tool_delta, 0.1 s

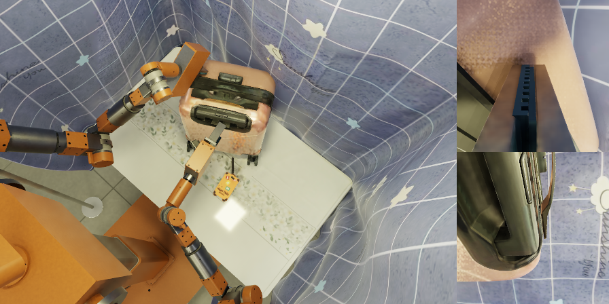R -28 1032 366, 49 10 86, 15 -99 3, 88. L -79 1024 576, 39 81 44, 54 -59 60, 0. Camera 1439, 0 96 29, 100 0 0

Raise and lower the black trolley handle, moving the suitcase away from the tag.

R525486495497508487500
